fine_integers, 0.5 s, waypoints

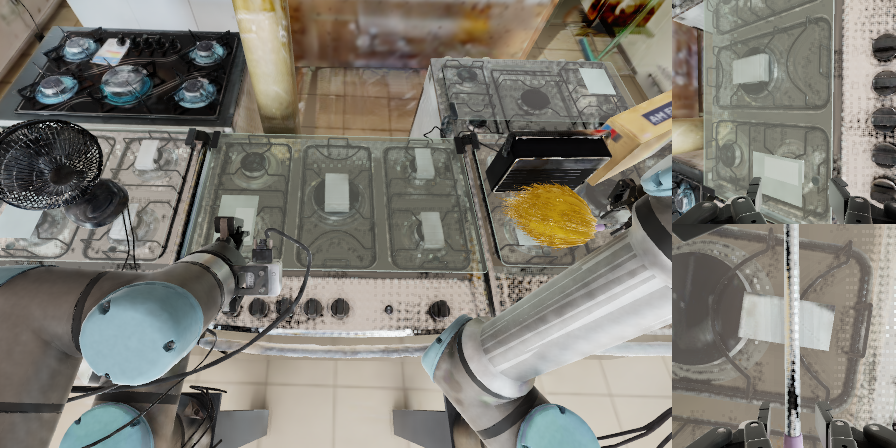R 437 -659 81, 0 0 -100, -99 -15 0, 40. L 285 158 239, 59 0 -81, -81 0 -59, 59. Camera 55 10 763, 48 -2 -88, 0 -100 2
43720,-65887,8074,23762,-20508,55,4043,28488,15825,23862,-18591,18657,-6030,5916

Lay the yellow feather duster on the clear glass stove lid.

43718,-65886,6727,23814,-20447,54,52,28491,15856,23809,-18585,18656,-6011,5980
